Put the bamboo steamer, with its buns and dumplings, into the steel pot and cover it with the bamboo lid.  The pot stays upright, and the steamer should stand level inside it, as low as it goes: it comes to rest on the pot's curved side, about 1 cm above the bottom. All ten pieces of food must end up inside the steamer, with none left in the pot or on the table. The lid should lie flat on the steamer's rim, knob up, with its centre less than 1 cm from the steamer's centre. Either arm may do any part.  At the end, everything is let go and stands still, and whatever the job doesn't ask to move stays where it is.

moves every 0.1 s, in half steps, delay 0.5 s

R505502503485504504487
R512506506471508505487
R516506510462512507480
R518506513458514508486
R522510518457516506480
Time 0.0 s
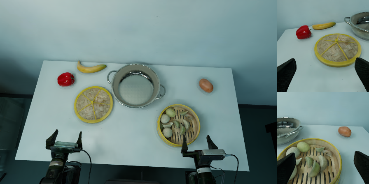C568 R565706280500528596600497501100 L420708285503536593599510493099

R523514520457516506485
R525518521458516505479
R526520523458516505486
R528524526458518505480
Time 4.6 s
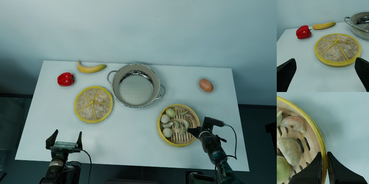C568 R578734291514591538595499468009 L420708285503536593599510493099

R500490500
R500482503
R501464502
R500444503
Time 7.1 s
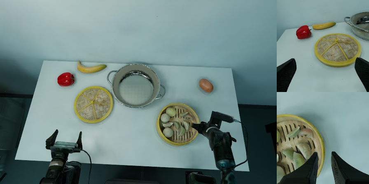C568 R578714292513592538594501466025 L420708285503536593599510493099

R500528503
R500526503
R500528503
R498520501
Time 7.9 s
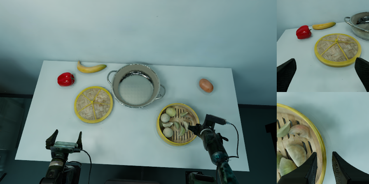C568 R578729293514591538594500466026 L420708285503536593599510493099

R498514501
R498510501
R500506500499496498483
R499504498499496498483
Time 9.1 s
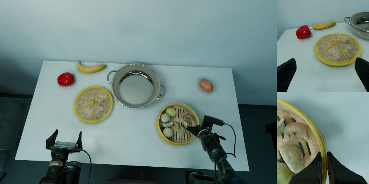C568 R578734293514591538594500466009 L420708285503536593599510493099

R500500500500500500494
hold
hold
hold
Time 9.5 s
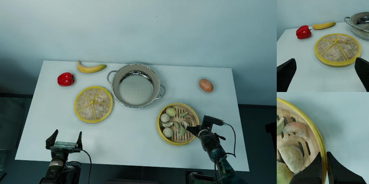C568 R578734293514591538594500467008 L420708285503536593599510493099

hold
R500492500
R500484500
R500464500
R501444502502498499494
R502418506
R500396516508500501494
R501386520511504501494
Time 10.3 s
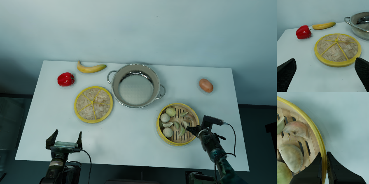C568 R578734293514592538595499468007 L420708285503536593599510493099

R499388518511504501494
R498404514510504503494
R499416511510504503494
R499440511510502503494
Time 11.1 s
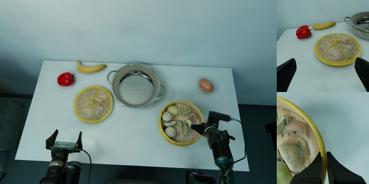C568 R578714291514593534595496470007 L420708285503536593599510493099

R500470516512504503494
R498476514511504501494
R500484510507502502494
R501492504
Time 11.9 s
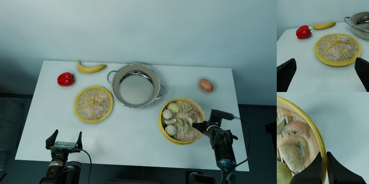C568 R578708293514592538595498470007 L420708285503536593599510493099

R499498506
R495490519500498500494
R490482542500494500494
R480476565500490500494
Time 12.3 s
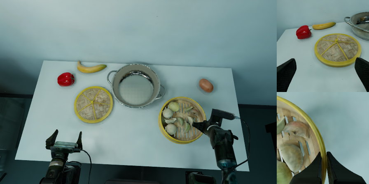C568 R578708293513591538595499469007 L420708285503536593599510493099

R468472585497486500494
R453470601497484500494
R441472616497482500494
R429478623498482501494
R417486627497480500494
R403494626497480500494
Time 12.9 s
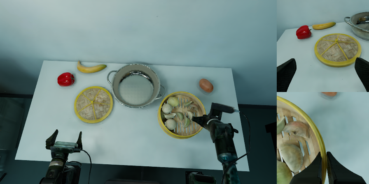C568 R575703303512591540597499474007 L420708285503536593599510493099

R392502622499478498494
R384512611499478498494
R379520599499480498494
R380528583499480498494
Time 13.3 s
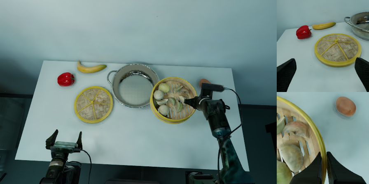C568 R566698321507591541599500483007 L420708285503536593599510493099

R386530568499482498494
R397530554499484498494
R413528539499488498494
R430522525499492498494
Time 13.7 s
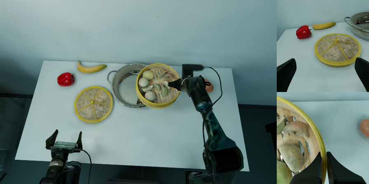C568 R548699343501591541600500496007 L420708285503536593599510493099

R454512513
R478504505
R492498499
R500494500
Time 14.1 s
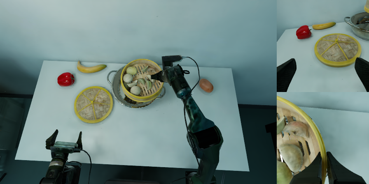C568 R530705355497591541600500507007 L420708285503536593599510493099

R500494500
R500494500
R500496500
hold
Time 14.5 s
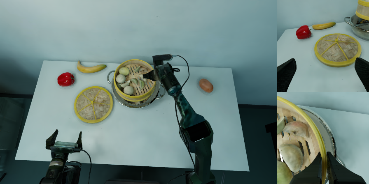C568 R522708357495592539599501511007 L420708285503536593599510493099

hold
hold
hold
hold
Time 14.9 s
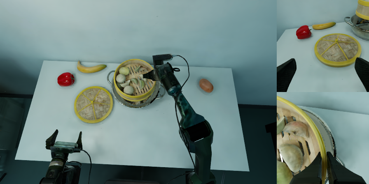C568 R522708357496592540600500510007 L420708285503536593599510493099

R498520501
R498542504
R499568506
R499578506
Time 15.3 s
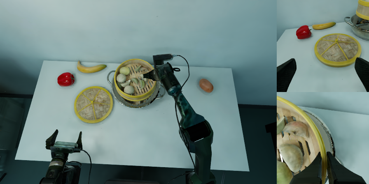C568 R523708357496592540600500510007 L420708285503536593599510493099

R499576506
R499558506
R497544505
R497536505
R498534504
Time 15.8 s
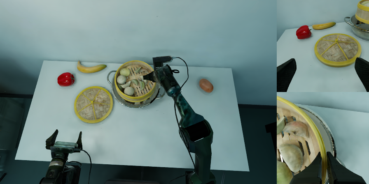C568 R523715358497592540600500509007 L420708285503536593599510493099

R500528503
R498526501
R498524501
R498522501
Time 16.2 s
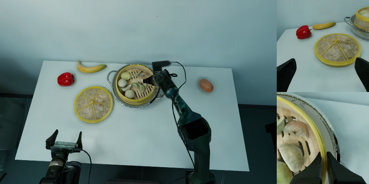C568 R523723358497592539600499509007 L420708285503536593599510493099

R500524500499498498494
R499524498
R499522498
R499516498
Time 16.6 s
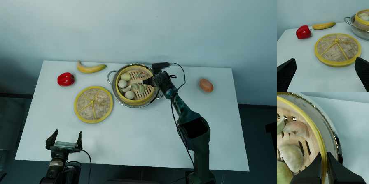C568 R523726358497592540600500509007 L420708285503536593599510493099

R500512500
R499510498
R499510498
R499510498
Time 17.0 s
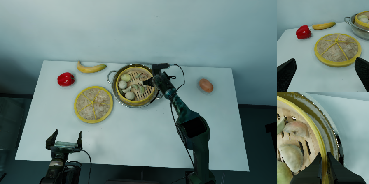C568 R523729358497592539600499509007 L420708285503536593599510493099

R499510498
R499510498
R500508497
R500506497
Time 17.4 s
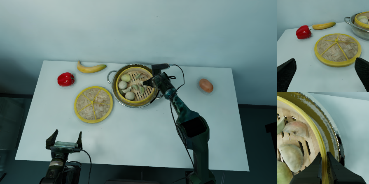C568 R523729358497592539600499509007 L420708285503536593599510493099

R500506497
R500506497
R500506497
R500504497
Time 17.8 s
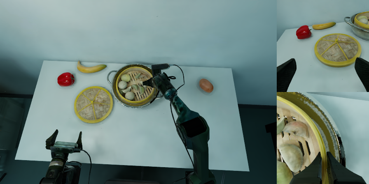C568 R522730358497592540600499509007 L420708285503536593599510493099

R500504497
R502504499
R502504499
R500504497
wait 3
R502502499498500501514 L506484511489502499489
L512470521478504497489
L519456543469506497480
R502502499499500498496 L525452564465506495484
R503502500499500498495 L520464553476504496492
R502488499 L522480559478504495485
R502476499 L524494568475506497485
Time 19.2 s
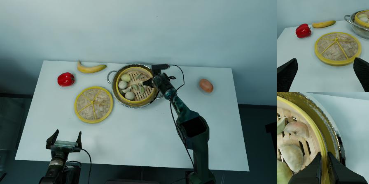C568 R522730358497592540600500509014 L420708286503540591599510492092

R503470500 L525496573475506497492
R502458499500502500507 L525504577478504497486
R502446499500502500507 L528514580478504497487
R503442498 L528522580478502497494
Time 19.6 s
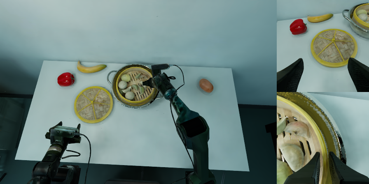C568 R522730358496592540600500510016 L423702294506558581599506488067

R511440494500498500509 L528530577479502499492
R521440491501494502509 L527540573479502499492
R527440492501492502505 L526544571479502499500
R542452492504486502500 L525548567482504499500
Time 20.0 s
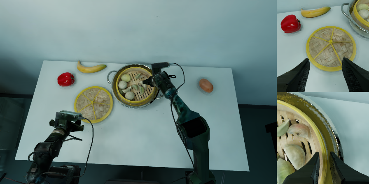C568 R522726359497592540600499509020 L426702305508569572599504485051

R555468489507480502500 L527554563482504499500
R560480488508478501500 L528558557482504499500
R562484491510476503500 L524552550484502500500
R558484492511476504500 L520542538490502500500
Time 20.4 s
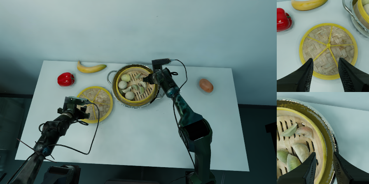C568 R523715358494591541599500513030 L431710318509581559599501483041

R551486493511478504500 L518534529492500499500
R542486495510482503500 L514526524
R533488497508486501500 L511514517
R530490496507490502500 L507504509
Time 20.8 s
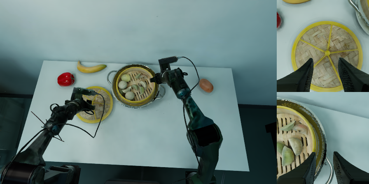C568 R531711356489590543597501523030 L433719326509586550598500482041

R526492497505492503500 L508498507
R524492498504494502500 L508498507
R524494498504494502500 L508498507
R523494497504494502500 L507498505
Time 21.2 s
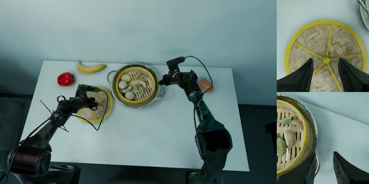C568 R539709355481587546593501536030 L435725331509589544598499481041

R523494497504494502500 L505498503
R517494499 L504500502
R510496500
R506496501
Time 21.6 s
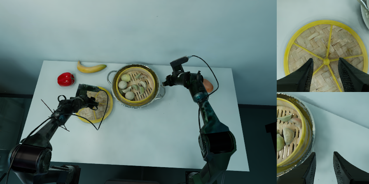C568 R542708354478586546591501541030 L435725331509589545598499481041

R506498501
R506496501
R506498501
R506498501
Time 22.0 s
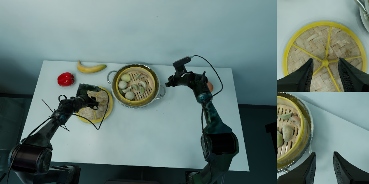C568 R544708354476585547590501544030 L436725331510589545598499481041

R506498501
hold
hold
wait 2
L501522502500500500493
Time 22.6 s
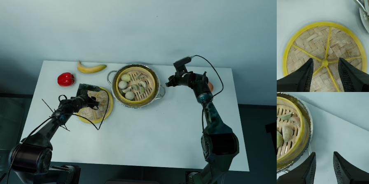C568 R544707354476585547590501544030 L436725331510589545598499481041

L500546503500500500493
L500554500
L499556496
L498538494
L498522494
L498512494498502501488
